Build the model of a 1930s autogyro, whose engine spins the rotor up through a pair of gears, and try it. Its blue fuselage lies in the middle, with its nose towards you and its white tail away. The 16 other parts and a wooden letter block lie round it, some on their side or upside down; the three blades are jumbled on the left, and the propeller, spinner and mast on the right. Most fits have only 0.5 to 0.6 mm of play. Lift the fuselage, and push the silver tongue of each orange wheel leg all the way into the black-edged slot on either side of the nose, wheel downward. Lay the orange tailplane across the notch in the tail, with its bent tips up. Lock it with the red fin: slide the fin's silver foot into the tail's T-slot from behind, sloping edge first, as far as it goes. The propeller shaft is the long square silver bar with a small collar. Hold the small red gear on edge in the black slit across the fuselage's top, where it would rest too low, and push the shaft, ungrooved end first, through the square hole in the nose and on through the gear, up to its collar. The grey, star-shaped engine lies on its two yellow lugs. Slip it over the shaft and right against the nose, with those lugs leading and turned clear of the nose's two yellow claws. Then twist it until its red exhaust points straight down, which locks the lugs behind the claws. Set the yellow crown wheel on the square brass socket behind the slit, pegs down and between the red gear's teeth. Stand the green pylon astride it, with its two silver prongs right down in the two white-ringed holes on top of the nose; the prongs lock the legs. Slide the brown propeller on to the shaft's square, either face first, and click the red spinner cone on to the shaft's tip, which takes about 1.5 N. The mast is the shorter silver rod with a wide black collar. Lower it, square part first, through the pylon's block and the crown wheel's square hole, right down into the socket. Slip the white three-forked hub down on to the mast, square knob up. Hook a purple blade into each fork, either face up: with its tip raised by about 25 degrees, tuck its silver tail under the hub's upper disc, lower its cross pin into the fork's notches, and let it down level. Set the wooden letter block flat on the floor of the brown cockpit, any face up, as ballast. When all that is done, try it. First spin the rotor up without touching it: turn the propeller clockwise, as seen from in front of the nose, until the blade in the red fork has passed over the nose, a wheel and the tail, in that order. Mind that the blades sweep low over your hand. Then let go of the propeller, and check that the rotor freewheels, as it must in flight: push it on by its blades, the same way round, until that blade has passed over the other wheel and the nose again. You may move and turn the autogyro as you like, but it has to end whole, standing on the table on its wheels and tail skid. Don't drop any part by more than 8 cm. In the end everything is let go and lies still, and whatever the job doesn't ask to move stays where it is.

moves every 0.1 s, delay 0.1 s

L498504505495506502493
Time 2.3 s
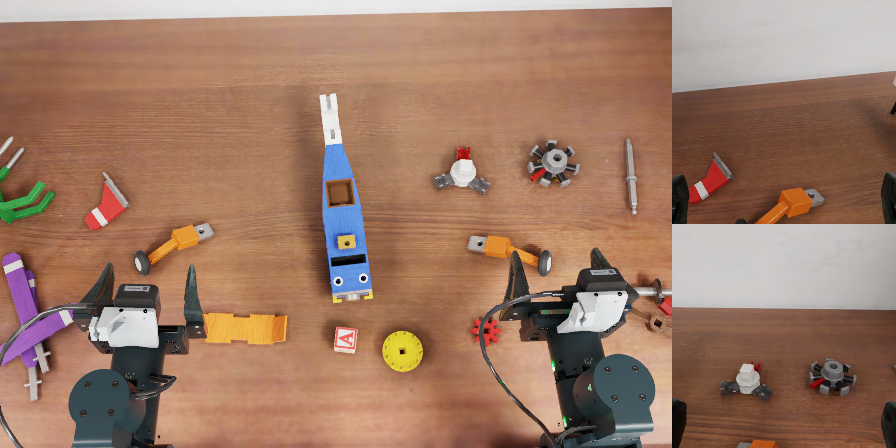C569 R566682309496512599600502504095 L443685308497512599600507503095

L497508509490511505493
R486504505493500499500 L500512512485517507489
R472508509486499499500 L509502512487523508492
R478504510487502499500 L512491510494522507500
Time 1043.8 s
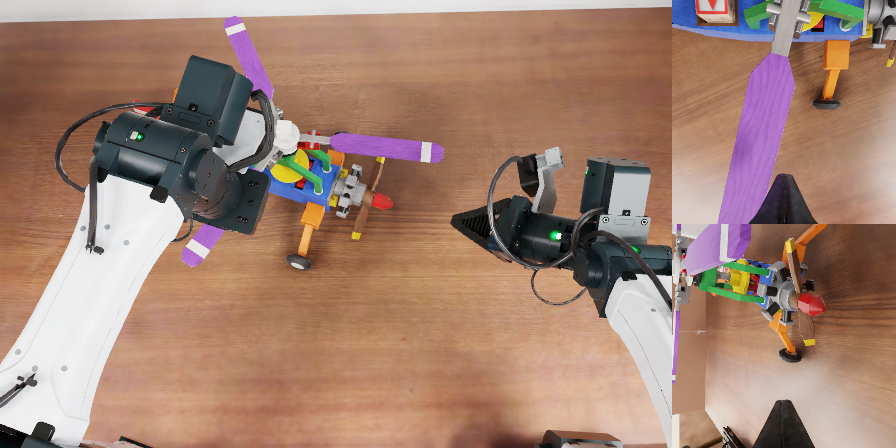C569 R538685322422550538554584501000 L471675322507597525596501471000

hold
hold
hold
hold
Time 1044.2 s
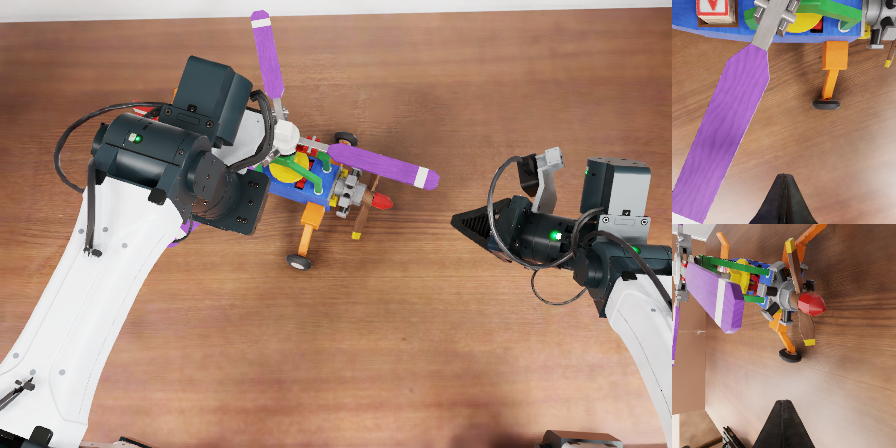C569 R538685322422550538554584501000 L471674321507596526596501471000

hold
hold
hold
hold
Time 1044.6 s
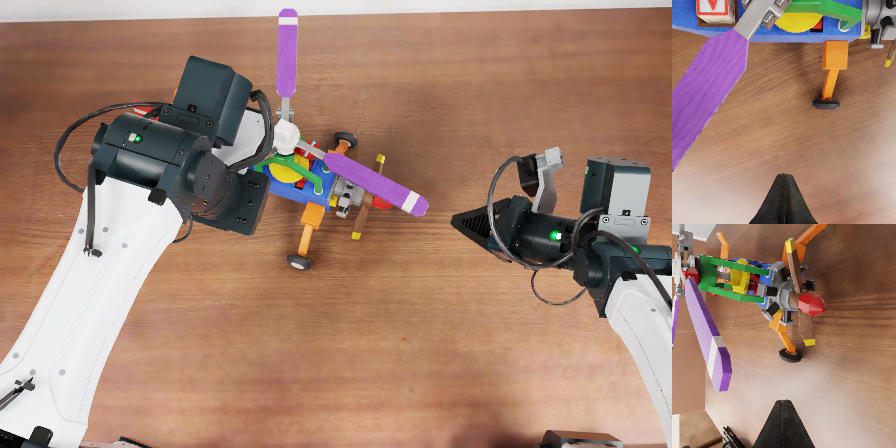C569 R538685322422550538554584501000 L471674321507596525596501471000

hold
hold
hold
hold
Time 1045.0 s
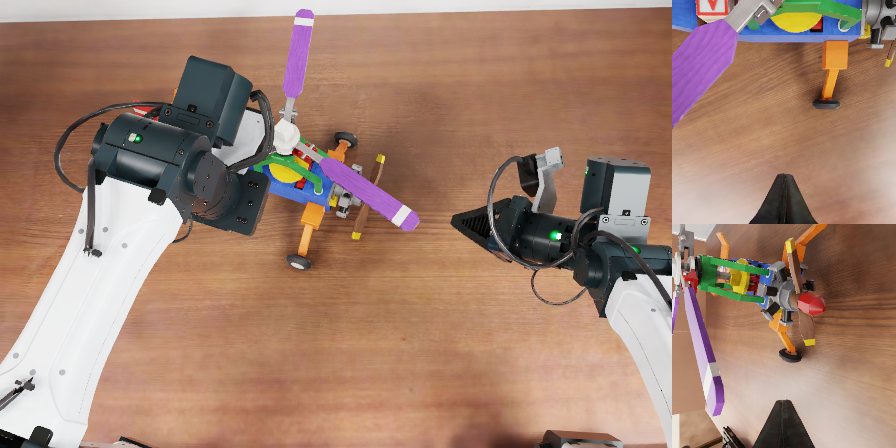C569 R538685322422550538554584501000 L471674321507596525596501470000

hold
hold
L493489516500497500500
L486479531500493500500
L483486544501491500500
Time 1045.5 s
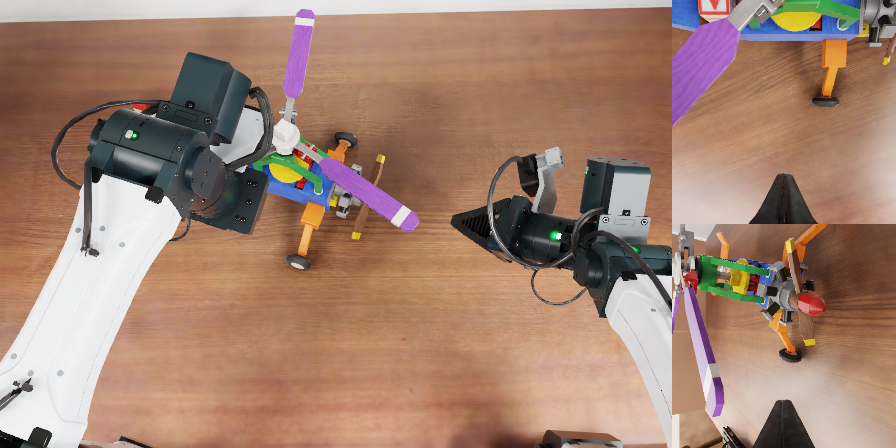C569 R538685322422550538554584501000 L470668324507596527596501472000

L482505542499491500500
L484516533496493501500
L487515526497494501500
L489514522498495500500
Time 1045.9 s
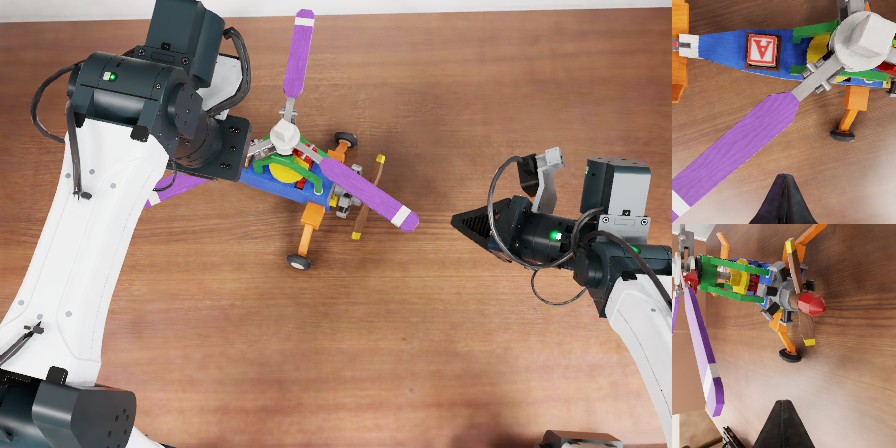C569 R538685322422550538554584501000 L465668335505596528598501479000

L490515518498496500500
L491516517498496500500
L493516516498497500500
L494515515499497500500
